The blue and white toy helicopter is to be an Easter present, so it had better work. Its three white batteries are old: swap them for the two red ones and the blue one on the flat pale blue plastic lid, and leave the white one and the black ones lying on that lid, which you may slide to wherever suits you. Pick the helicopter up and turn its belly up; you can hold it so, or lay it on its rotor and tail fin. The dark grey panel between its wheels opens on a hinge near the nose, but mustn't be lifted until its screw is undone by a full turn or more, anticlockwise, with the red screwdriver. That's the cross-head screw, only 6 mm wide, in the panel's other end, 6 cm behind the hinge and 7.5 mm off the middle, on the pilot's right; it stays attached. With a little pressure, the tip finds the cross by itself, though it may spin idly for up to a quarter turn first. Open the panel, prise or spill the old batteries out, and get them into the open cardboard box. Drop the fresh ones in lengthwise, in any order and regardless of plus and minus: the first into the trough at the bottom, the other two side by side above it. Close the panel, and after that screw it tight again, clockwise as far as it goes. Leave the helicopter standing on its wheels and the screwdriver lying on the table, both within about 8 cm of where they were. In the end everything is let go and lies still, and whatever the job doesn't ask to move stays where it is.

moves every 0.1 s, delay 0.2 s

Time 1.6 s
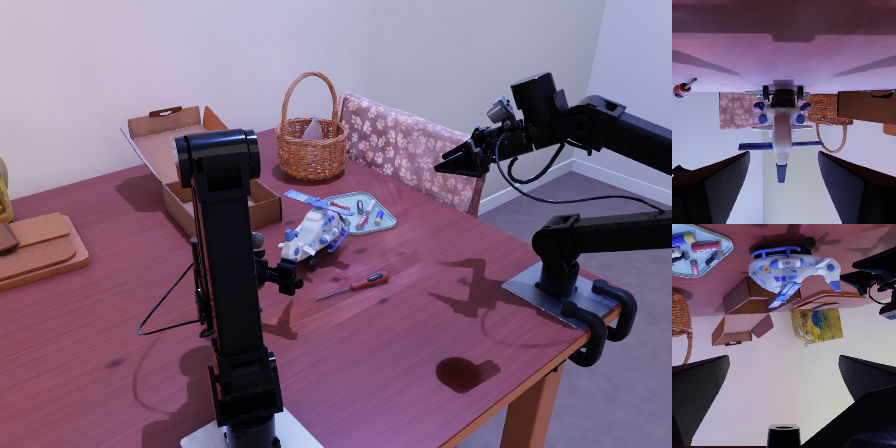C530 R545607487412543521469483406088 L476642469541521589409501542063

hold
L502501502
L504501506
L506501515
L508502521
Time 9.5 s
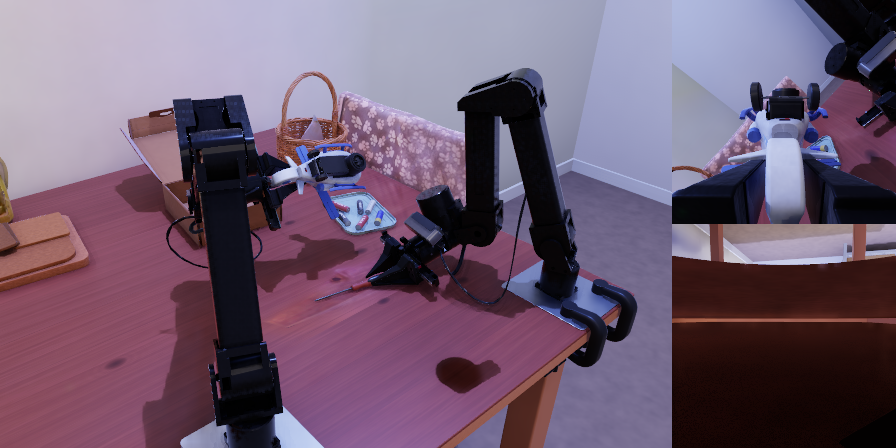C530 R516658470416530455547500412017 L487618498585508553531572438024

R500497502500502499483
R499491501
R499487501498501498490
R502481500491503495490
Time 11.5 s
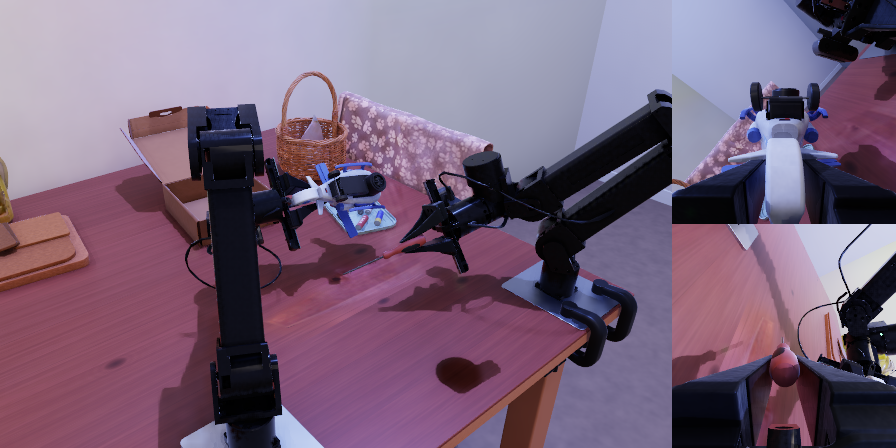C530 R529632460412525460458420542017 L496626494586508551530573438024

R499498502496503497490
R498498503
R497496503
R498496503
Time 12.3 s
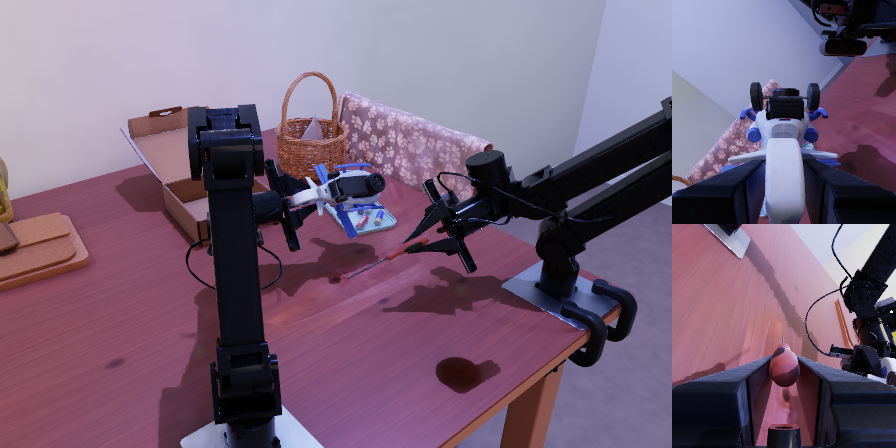C530 R530632460412526461455427551017 L496626494585508552530573438024

hold
hold
hold
R493497502498504496490
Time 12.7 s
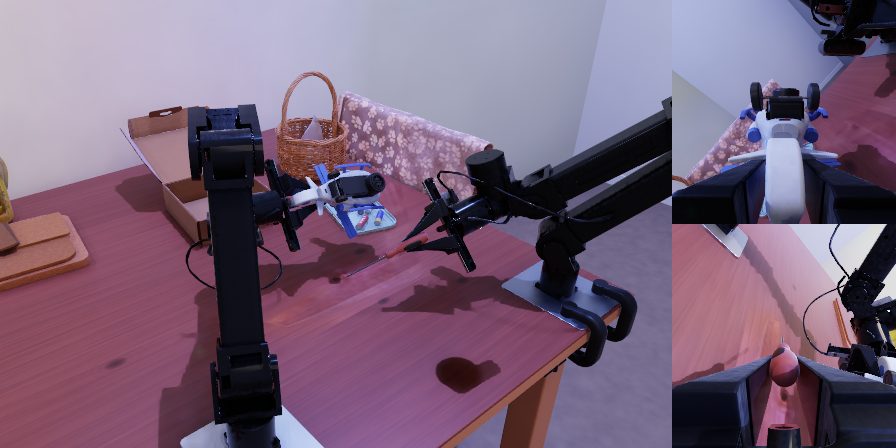C530 R529632460411526461456426551017 L496626494585508552531573438024

R487493505496508493490
R478484509493518486490
R473479511491525479490
R479467513492535477490
R488462513494541476490
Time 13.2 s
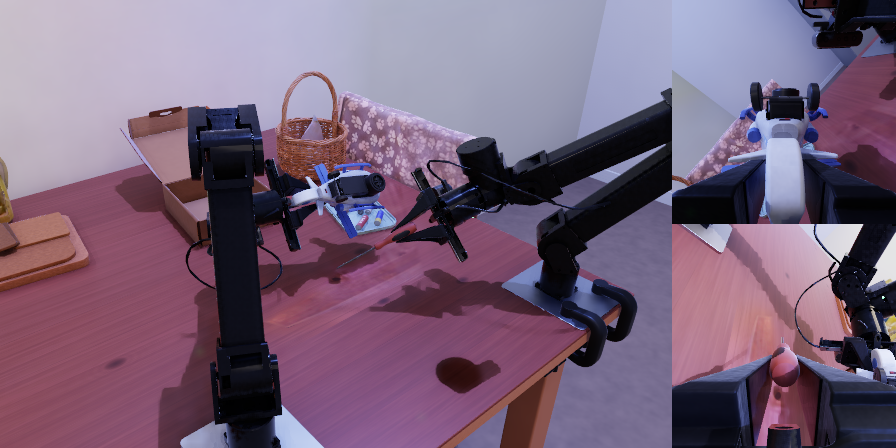C530 R523625461410534471456434561017 L496626494585508552530573438024

R504453514499542483490
R516450517504541488490
R521455518506533495490
R521461517507526499490
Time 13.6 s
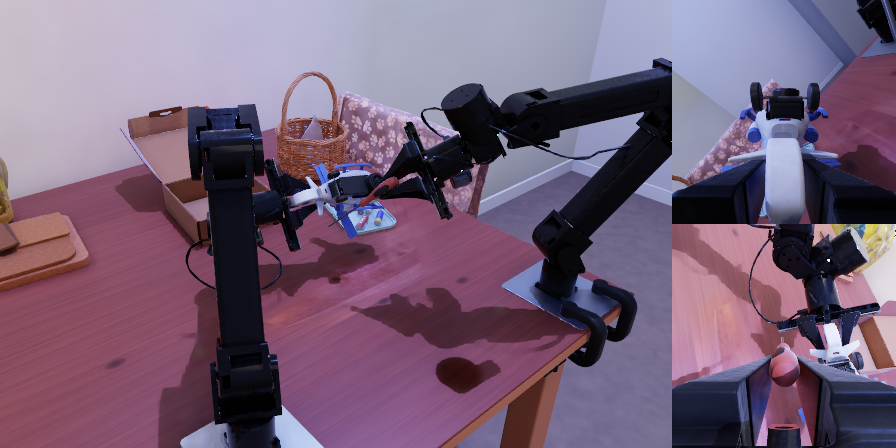C530 R518602464416552515480445581017 L496626494585508552530573438024

R516479513506516499490
R509489510505510500490
R505499506503505499490
R502501503502503499490
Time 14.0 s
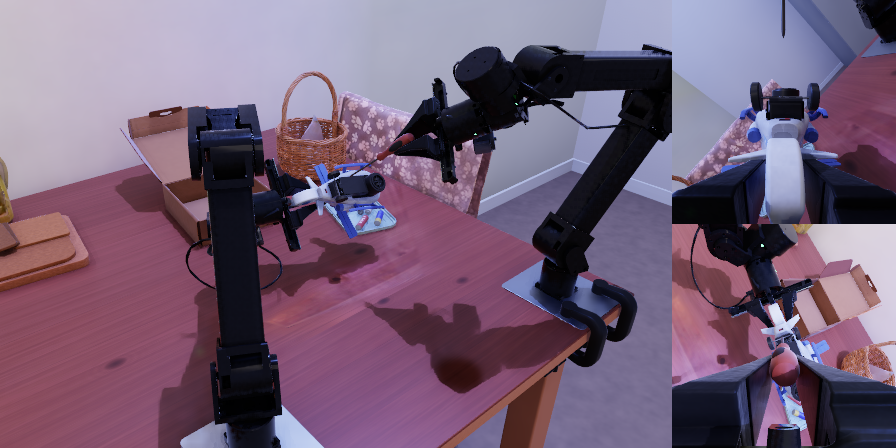C530 R523590468421550536498440580017 L496626494585508552530573438024

R501502502
R501502502
R502501502
R502501502
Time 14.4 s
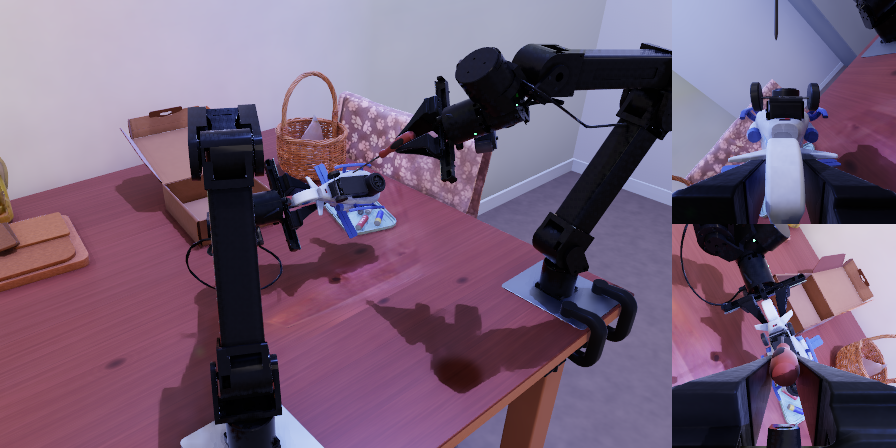C530 R524590469422549539501439579017 L496626494585508552530573438024

hold
hold
hold
hold
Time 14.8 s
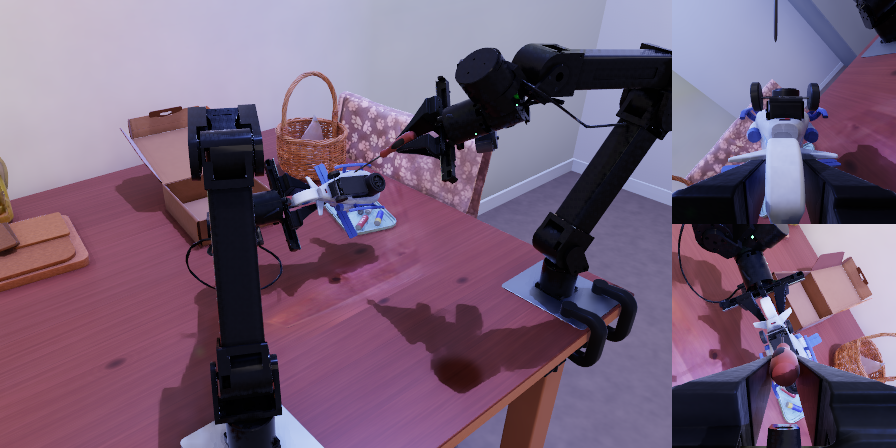C530 R524590469423550540501438579017 L496626494585508552530573438024

R497503501
R494505502
R489510503
R485513503500498500490
R486512504
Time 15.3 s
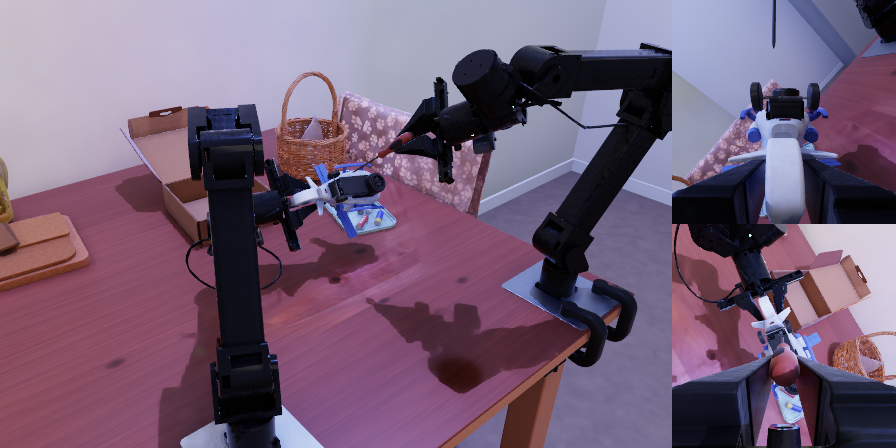C530 R523591470423549541502438578017 L496626494585508552530573438024

R489509505
R494506503
R496504501
R498502500
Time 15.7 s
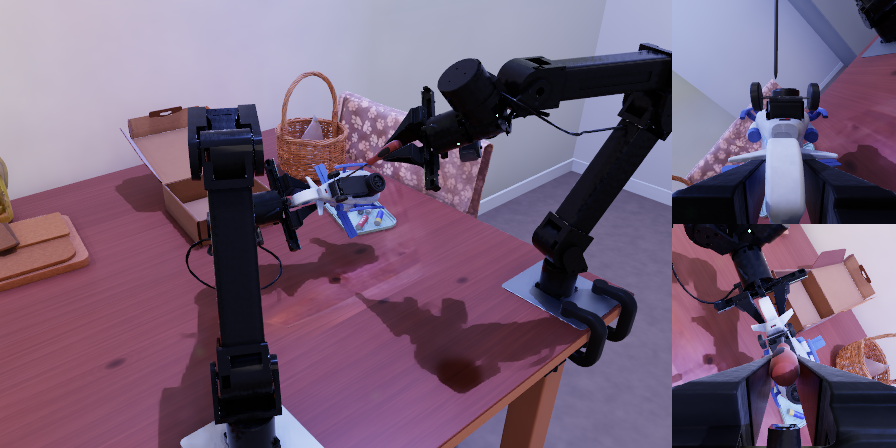C530 R519596472423549541502438578017 L496626494585508552530573438024

hold
hold
hold
hold
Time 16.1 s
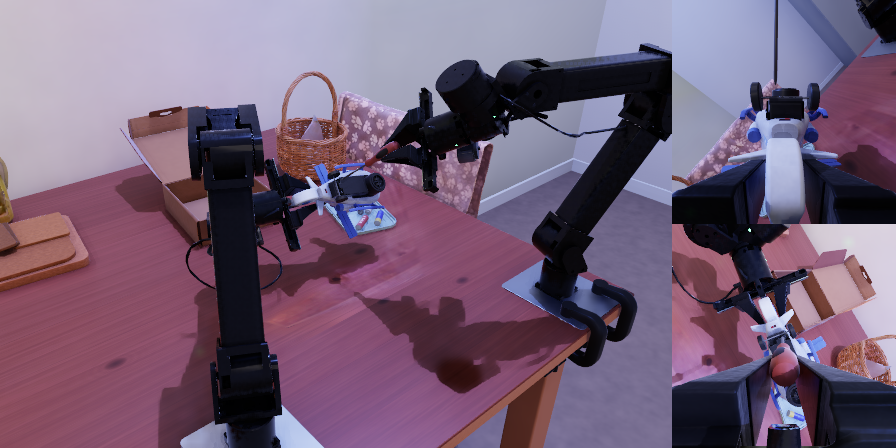C530 R518596473423549540501438578017 L496626494585508552530573438024

hold
hold
hold
R500501501
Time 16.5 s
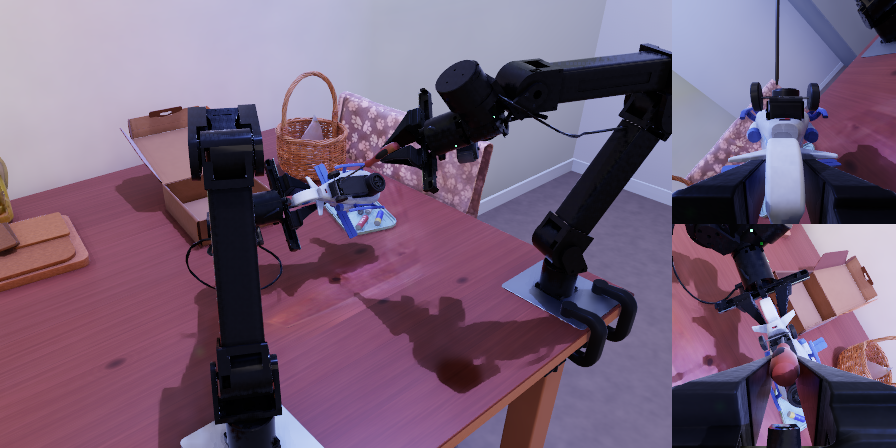C530 R518596472423549540501438578017 L496626494585508552530573438024

hold
R500502502
R499502503
R499502503
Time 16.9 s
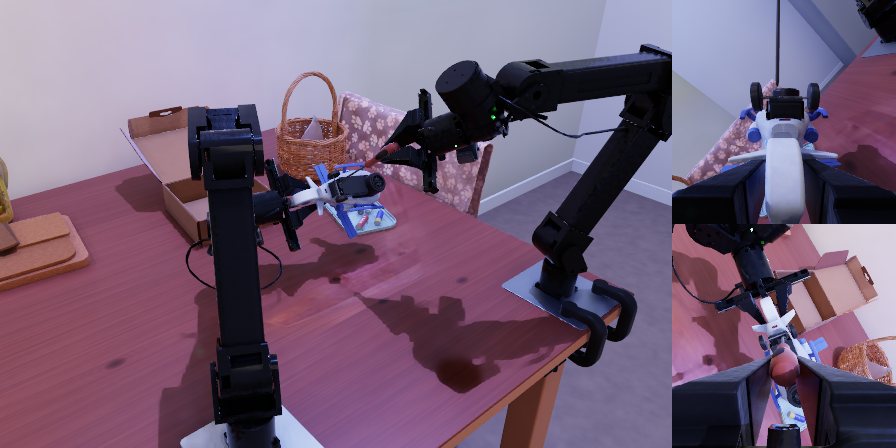C530 R518596473423549540500438578017 L496626494585508552530573438024

R500502503
R500502503
R499502503
R498502502
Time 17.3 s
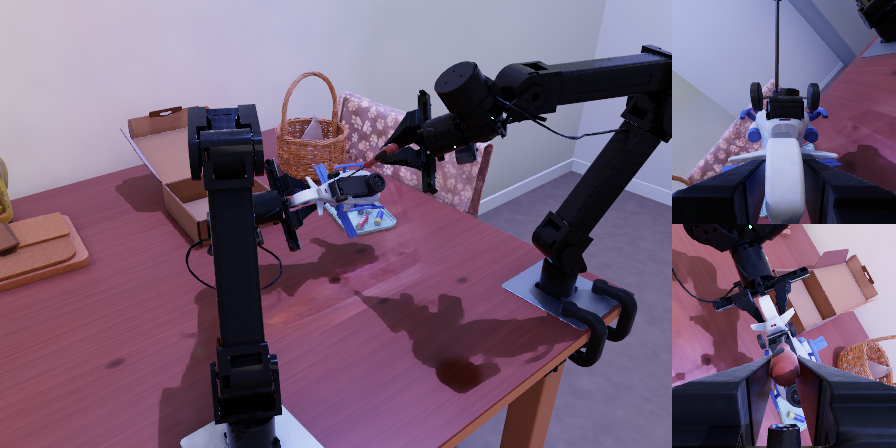C530 R518597474423550540501438578017 L496626494585508552530573438024

R497503502
R497503502
R498502501
hold
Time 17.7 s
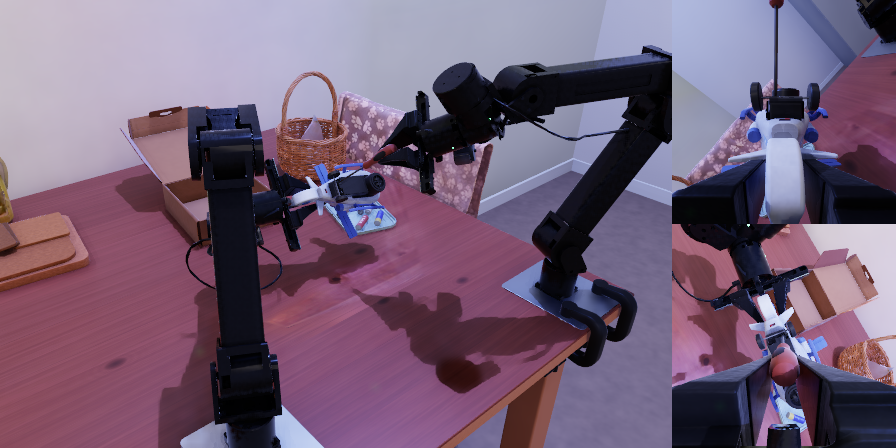C530 R517598475423549540501438578017 L496626494585508552531573438024

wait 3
R499501500503497498490
R499502500506494495490
R499501500516483487490
R499501500524474479490
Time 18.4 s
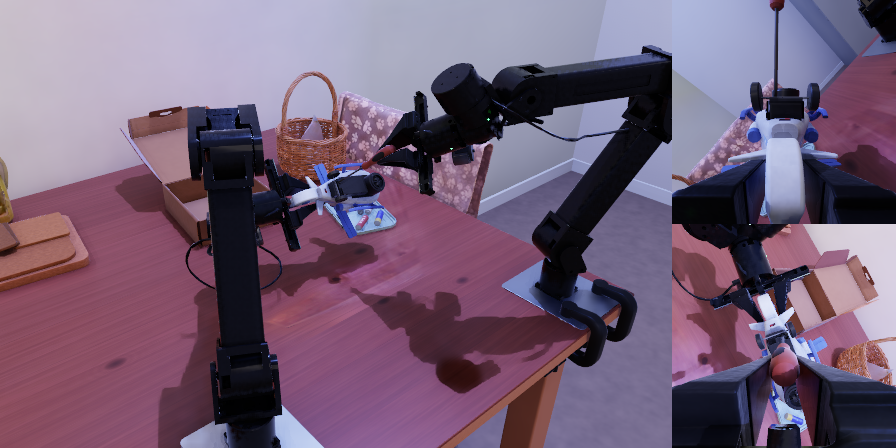C530 R517598475423550539498436577017 L496626494585508552531573439024

R500501499532466473490 L502500499
R501501499535463471490 L502500499
R501501499537461470490 L502500499
R501501500537460470490 L502500499
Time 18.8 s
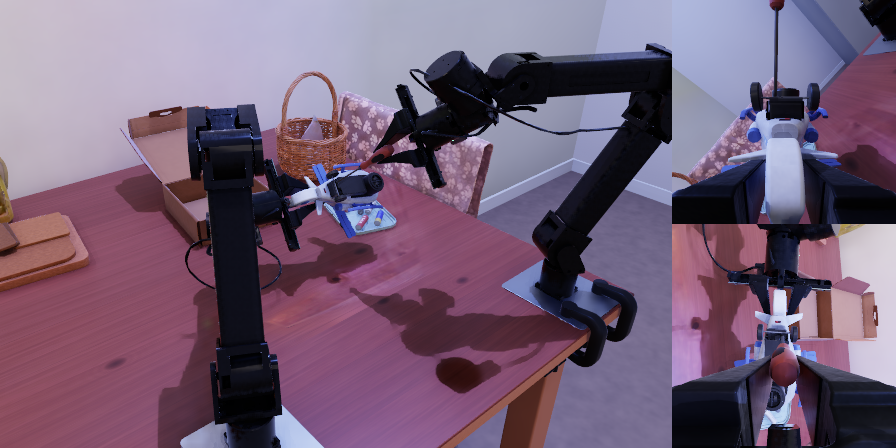C530 R516598475426561530453422542017 L495626494584509553531573439024

R501501500537460471490
R501501500537460471490
R501501500537461471490
R500501500537461471490
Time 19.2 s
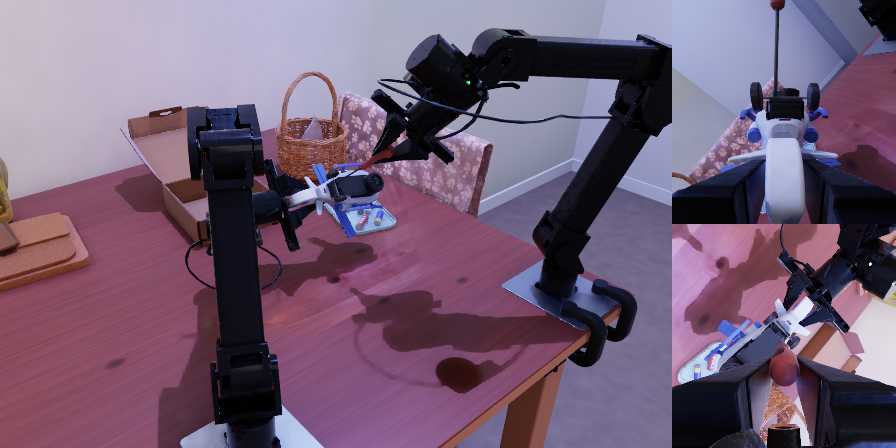C530 R517599475438574527421443478017 L495626494584509553531572439024

R500500500536461471490
R500500501536461471490
R499500500536461471490
R499500500536461471490
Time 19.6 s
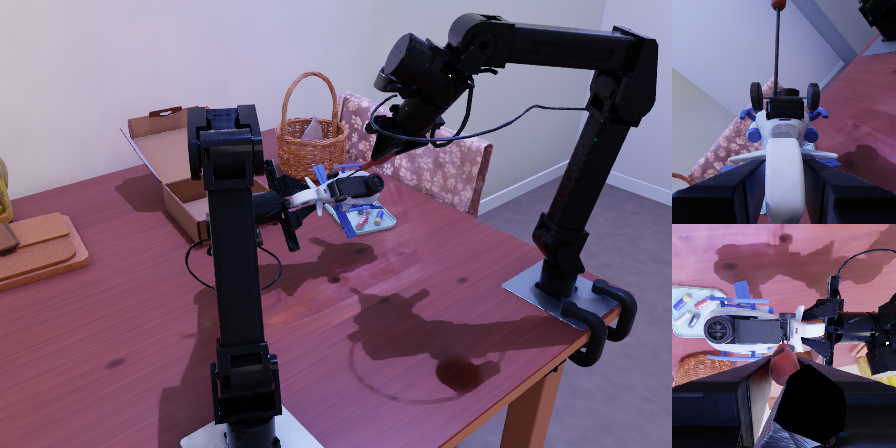C530 R517599474452581534430487430017 L495627494585509553531572438024

R499500500536461471490
R498500500535461471490
R498500500535461471490
R497500499535462471490
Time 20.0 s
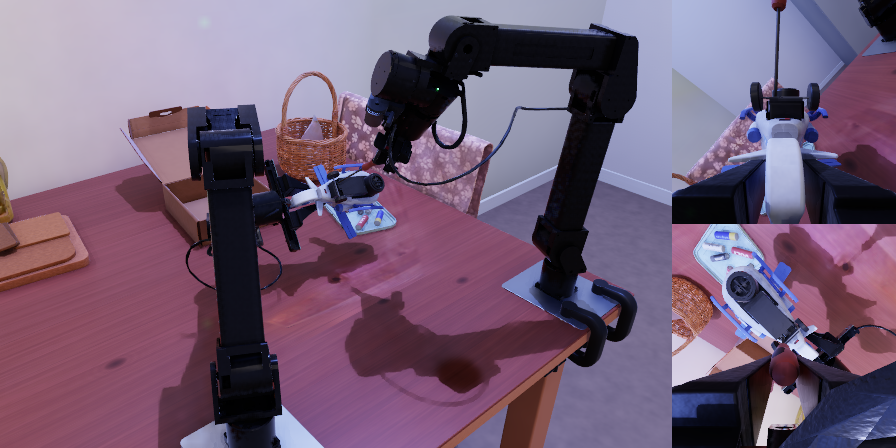C530 R518600475461578550476544413017 L495627494585509552531572438024

R497500499535462471490
R497500499535462471490
R497500499534462471490
R497500498534462471490
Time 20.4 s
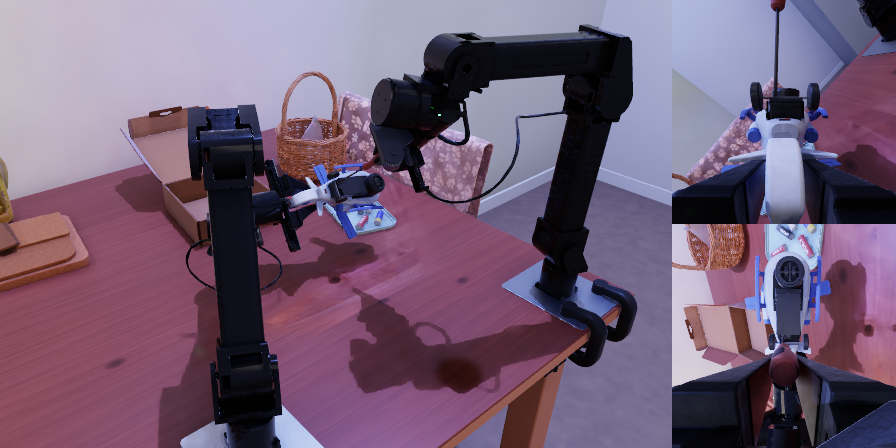C530 R518600475461566564537575445017 L496627494585508552531572438024

R497500498534463471490
R497500498533464472490
R497500498532465473490
R497501498531466473490
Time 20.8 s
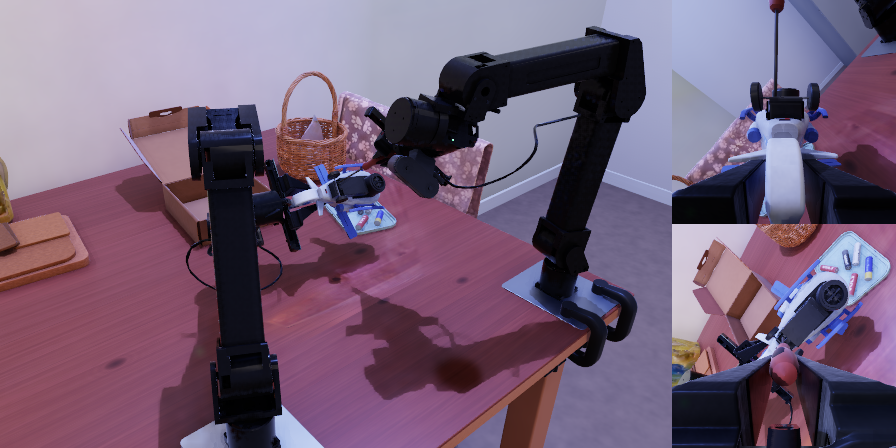C530 R518599475449551569578562512017 L496627494585508552531572438024

R497501498530468474490
R497501498530468474490
R498501499523475479490
R498501499518481484490
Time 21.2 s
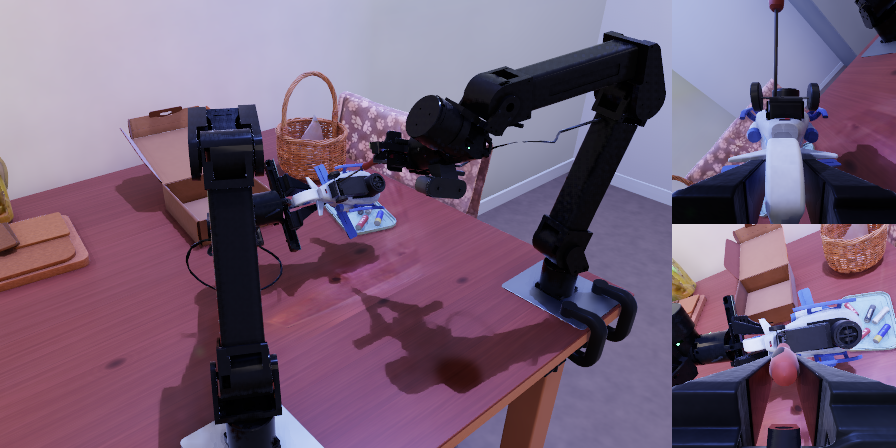C530 R518599475436543564576522561017 L496627494585508552531572438024

R498501499510490491490
R499501499504495496490
hold
hold
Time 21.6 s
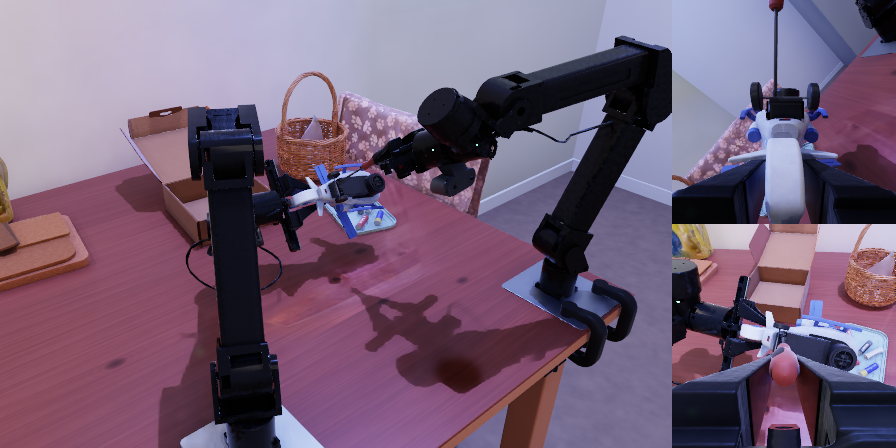C530 R517599475432542560567502574017 L496626494585508552531572438024

hold
hold
R500501500496503502490
R500500499494506505490
R501499498491510507490
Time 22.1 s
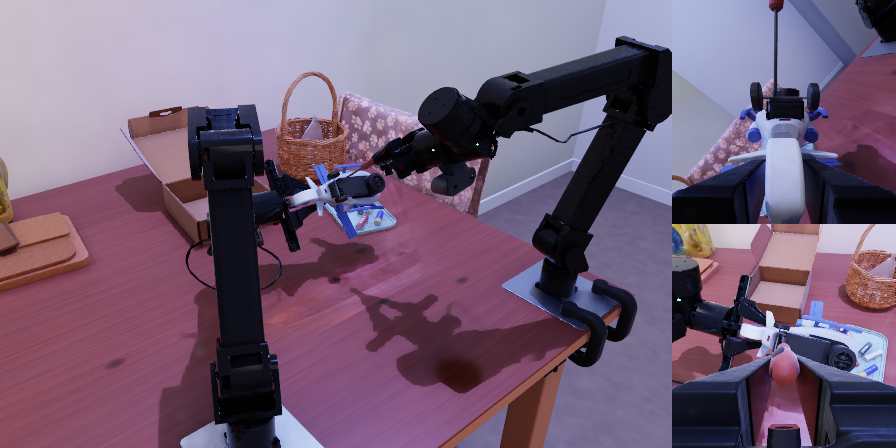C530 R517598475432542560567502574017 L496626494585508552531572438024

R503498497488512509490
R506496496491509507490
R507494495494505505490
R507492494496503504490 L498500502
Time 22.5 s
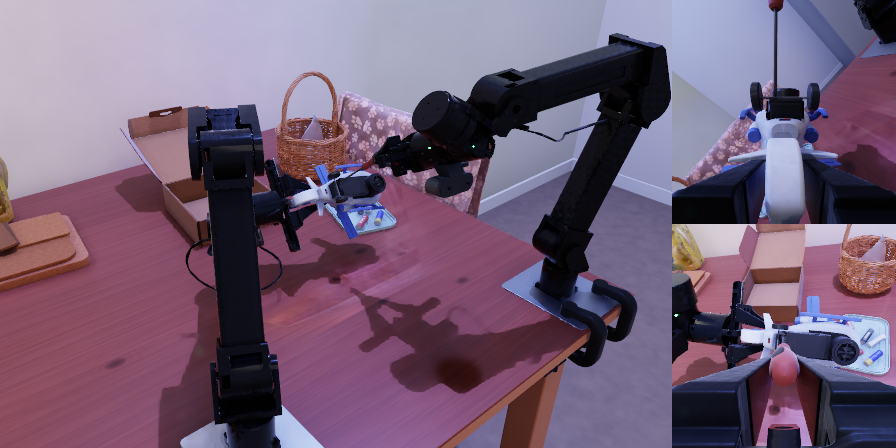C530 R518598475436543563574514566017 L496626493586508551530573438024

R507492494496504503490 L496501504499497499490
R506493497490512509490 L496501503
R505494500484519514490 L497502502
R505495501478526520490 L498503501
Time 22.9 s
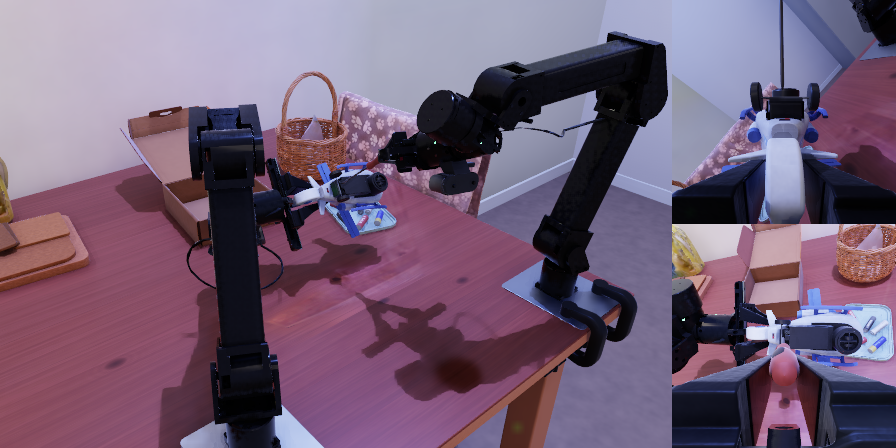C530 R520596472437546563577524559017 L496625494586507551530573439024

R505495501474530523490 L499503500
R505496502471534526490
R505497501469536528490
R505497501466539530490
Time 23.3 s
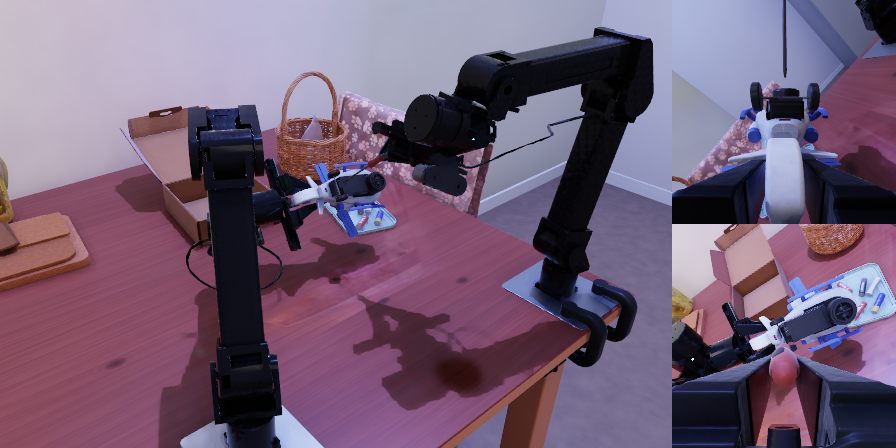C530 R520595471448552568580557519017 L496626494585508552531572438024

R506497501464541531490
R506497501463542532490
R505498500462542532490
R504498500462543532490
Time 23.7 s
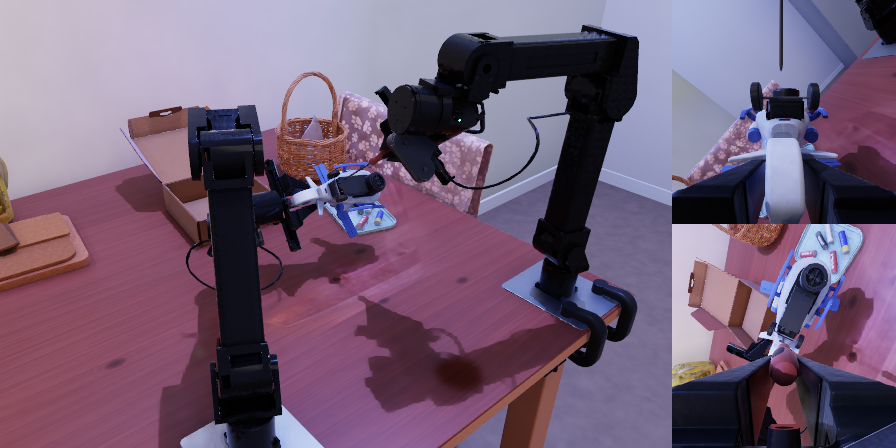C530 R521595471458563565554575462017 L496626494585508552531572438024

R504497499462543532490
R504497499462543532490
R503496499462543532490
R501495499462543533490
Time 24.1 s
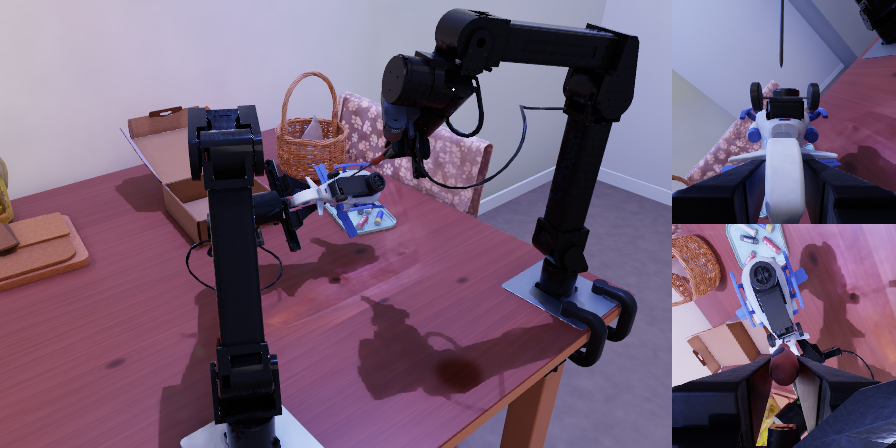C530 R522595470462577552494554416017 L496626494585508552531572438024

R501497498462543532490
R500496498462543532490
R500496499462543532490
R500495499462543532490
